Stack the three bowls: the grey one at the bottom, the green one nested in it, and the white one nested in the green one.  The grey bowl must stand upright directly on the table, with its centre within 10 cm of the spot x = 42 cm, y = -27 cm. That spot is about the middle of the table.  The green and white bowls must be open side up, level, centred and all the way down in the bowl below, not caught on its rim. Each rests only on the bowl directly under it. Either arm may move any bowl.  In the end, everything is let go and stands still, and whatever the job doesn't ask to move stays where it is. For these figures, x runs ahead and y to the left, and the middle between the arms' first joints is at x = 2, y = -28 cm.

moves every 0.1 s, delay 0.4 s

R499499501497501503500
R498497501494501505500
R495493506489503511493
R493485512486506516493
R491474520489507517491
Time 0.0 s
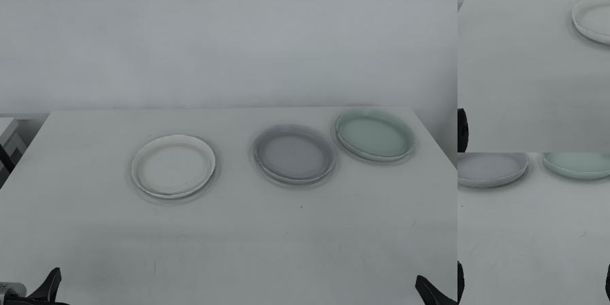C544 R580600294489538592599499513088 L434600296496539592599510500088

R491467526493508517494
R490468540491511519484
R487468552488514522487
R484470567485517523476
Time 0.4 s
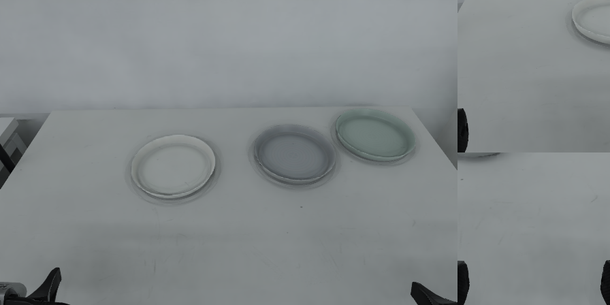C544 R578605293487555582599511509081 L434600296496539592599510500088

R481473577483518523482
R480481584483519522474
R479487586482520521482
R478496584481520520491
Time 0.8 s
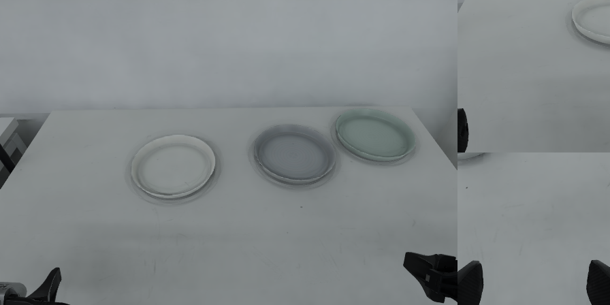C544 R574602301483570570595530493060 L434600296496539592599510500088

R477500583481520519500
R479501572484518515500
R481501562486517513500
R485497546490513510500
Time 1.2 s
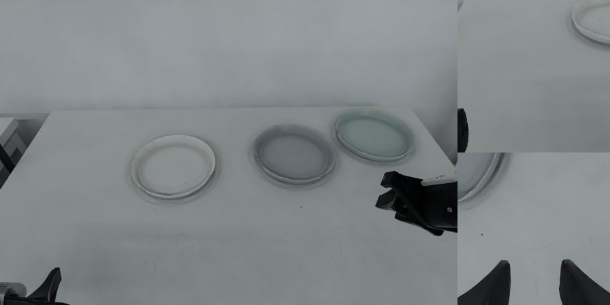C544 R568602324480583551582543462029 L434600296496539592599510500088

R488492536494510507500
R491486525499506504500
R493481519502504503500
R496477514504502502500
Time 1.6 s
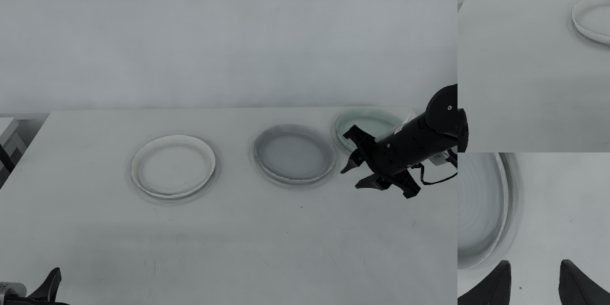C544 R562610345476591533564541435029 L434600296496539592599510500088

R497475511505501502500
R497474509506500501500
R498473509507500501500
R498473509507499501500
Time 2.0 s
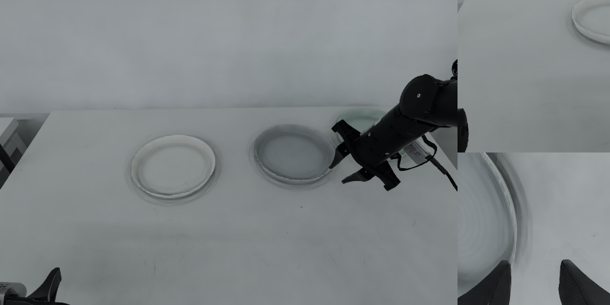C544 R560614350475593526557536426029 L434600296496539592599510500088

R498473509507499501500
R498476507507499501500
R499482505505500501500
R499489503503500500500
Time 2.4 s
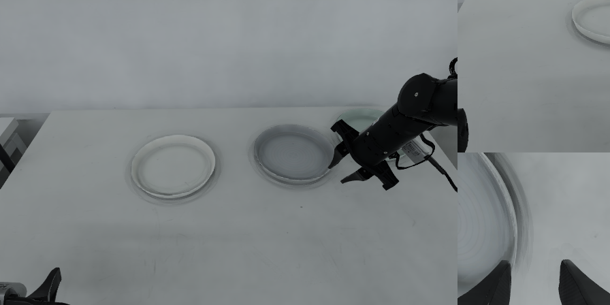C544 R559614351475593526557536426029 L434600296496539592599510500088

R500495502
hold
hold
hold
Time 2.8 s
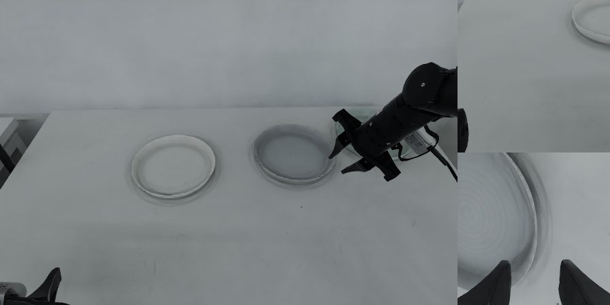C544 R559609353474592530557540428029 L434600296496539592599510500088

R499507502
R498513504
R496524508500500500492
R496532510500500500492
R496530507
R495527506499500501495
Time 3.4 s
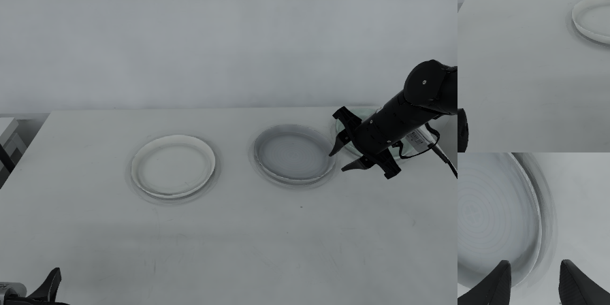C544 R559608353474591531557540428029 L434600296496539592599510500088

R495524506
R495522506
R495519505
R496516505
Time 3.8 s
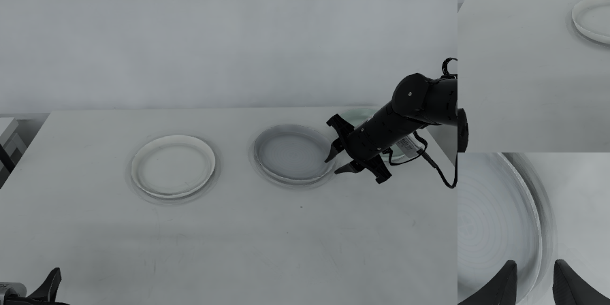C544 R558615356475591531557540429020 L434600296496539592599510500088

R497512504
R497511504
R497511504
R496512505
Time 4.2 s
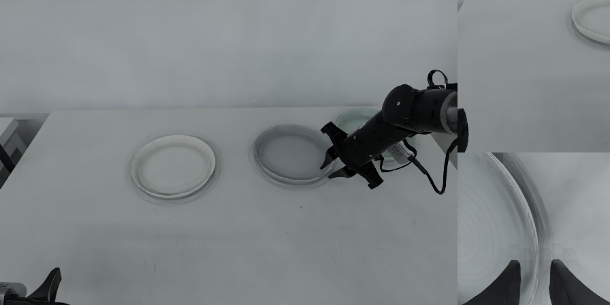C544 R557620357474592531557540429017 L434600296496539592599510500088

R496511505
R497508504
R498505503
R499504503
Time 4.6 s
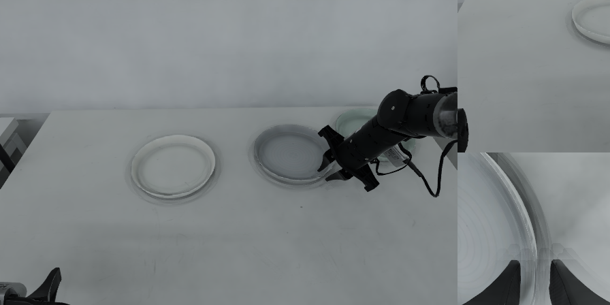C544 R556623358474592530557540428017 L434600296496539592599510500088

R499503502
R499504502
R499503502
R500502501
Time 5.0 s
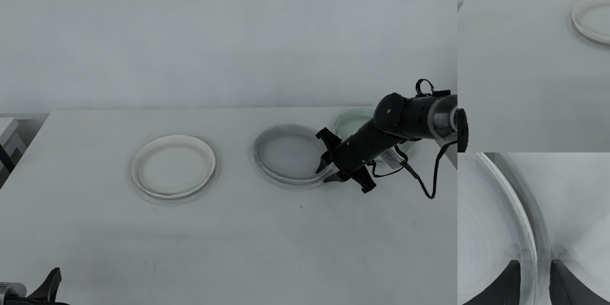C544 R556624358474592530557540428017 L434600296496539592599510500088

hold
hold
hold
R500500500501500500483
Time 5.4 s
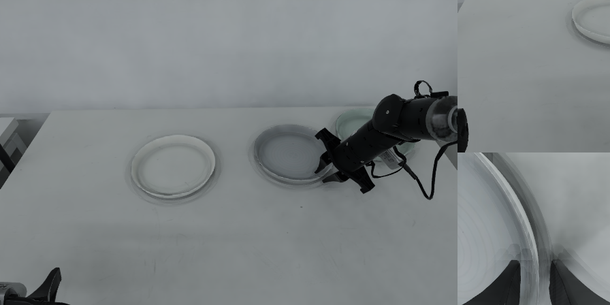C544 R555625359474592531557540428017 L434600296496539592599510500088

R500500500500500500483
hold
hold
hold
hold
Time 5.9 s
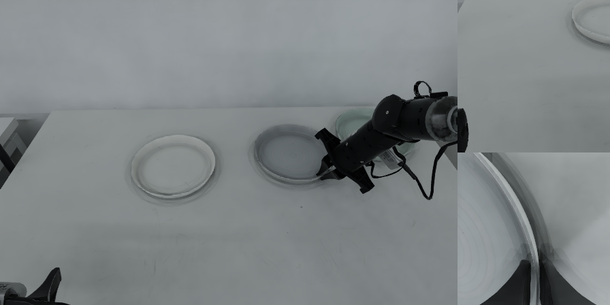C544 R555625359474591531557541429003 L434600296496539592599510500088

R500496499
R500493499
R499485499
R499477498
R496465493501496500499
R493456489502493499499
R484463475503487499499
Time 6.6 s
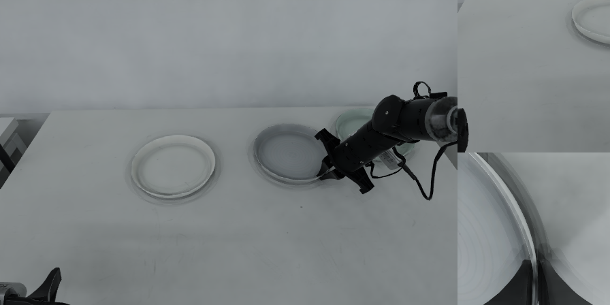C544 R555626359474592530557540428002 L434600296496539592599510500088

R478473464502481499499
R474486455501477499499
R472496451500476500499
R475504457500479501499
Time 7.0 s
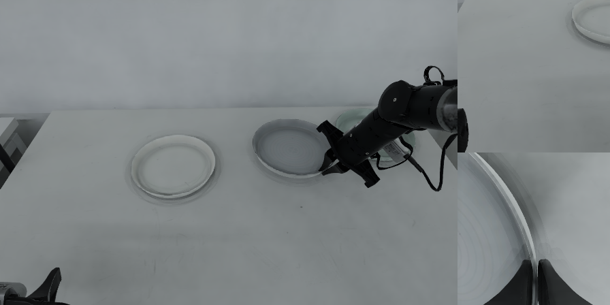C544 R554617356473592528559539430002 L434600296496539592599510500088

R479510463500483501499
R484512475500488501499
R488513483501492501499
R492509490501495501499
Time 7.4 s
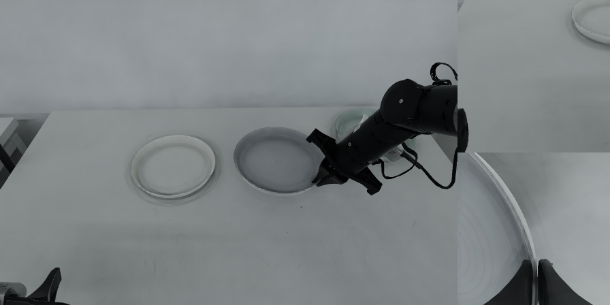C544 R546613342467592522575539447002 L434600296496539592599510500088

R495507494501497501499
R497503497
R498501498
R498500498
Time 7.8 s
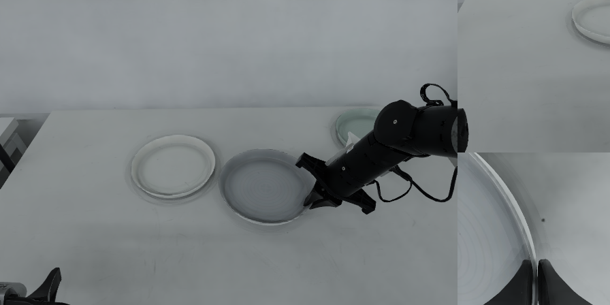C544 R542617334464592517582540458002 L434600296496539592599510500088

R498501498
R498501498
R498501498
R499500498
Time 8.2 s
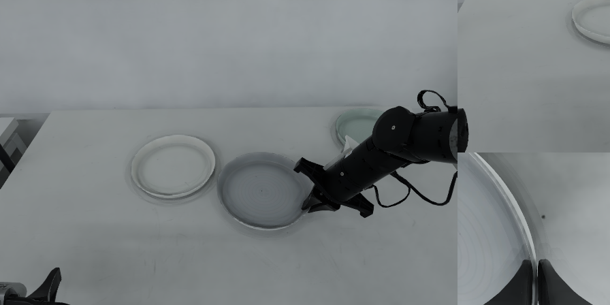C544 R541618333464592517582540460002 L434600296496539592599510500088

hold
hold
hold
hold
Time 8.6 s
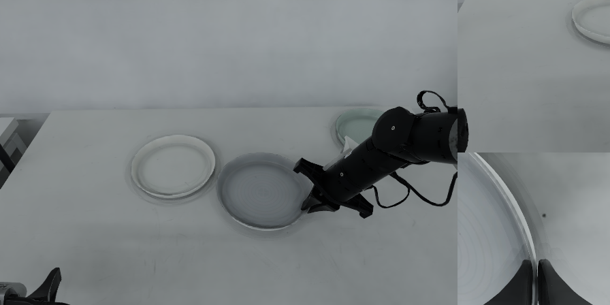C544 R541618333463591517582541460002 L434600296496539592599510500088

R500507500
R500512500
R500514500499500499499
R500515500
R500515500
R500515500
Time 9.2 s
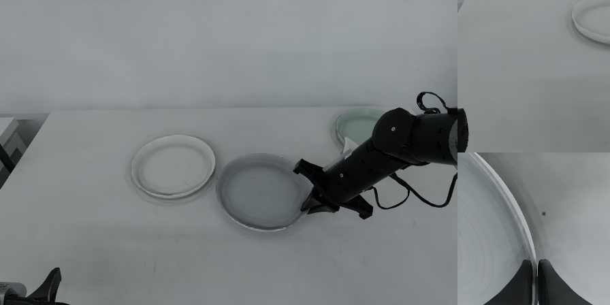C544 R541618333463591517582541460002 L434600296496539592599510500088

R501514500
R501514500
R501514499
R501511499
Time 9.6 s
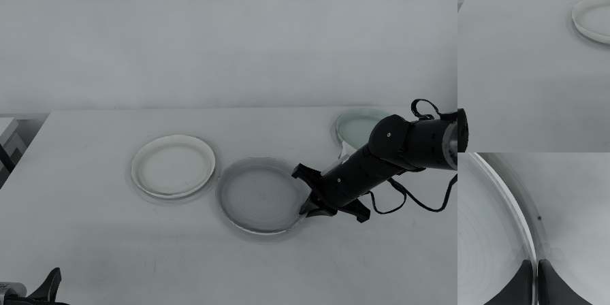C544 R540621333463591517582541460002 L434600296496539592599510500088

R501508499
R501507499
R501506499
R501506499
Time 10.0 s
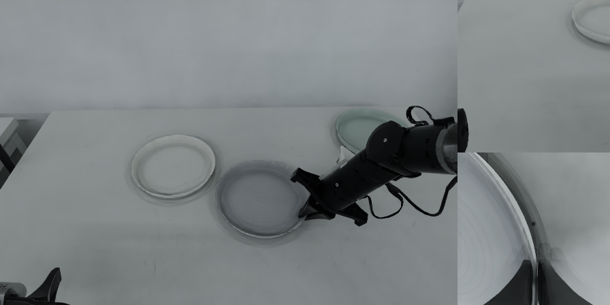C544 R540624333463591517582541460002 L434600296496539592599510500088

R500505499
R500503500
hold
hold
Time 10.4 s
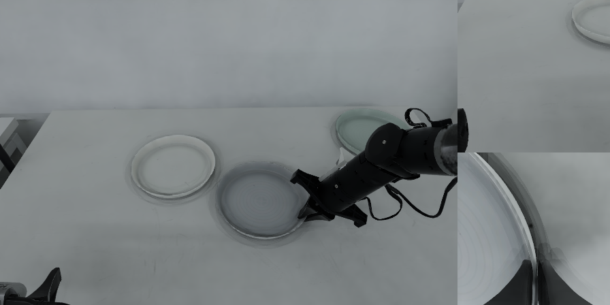C544 R541625333463591517582541460002 L434600296496539592599510500088

hold
R500501500500500499514
R500500500500500499511
R500500500500500499506
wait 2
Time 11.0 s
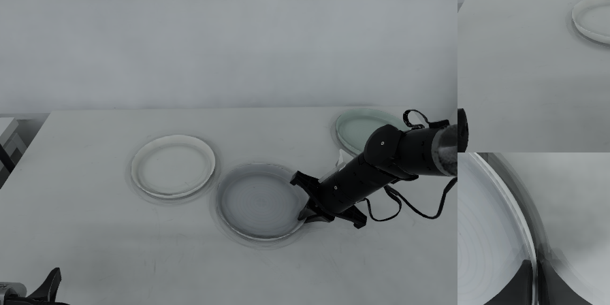C544 R541626333463592516582540460004 L434600296496539592599510500088

hold
R502497499
R503493498
R507485498499501500500
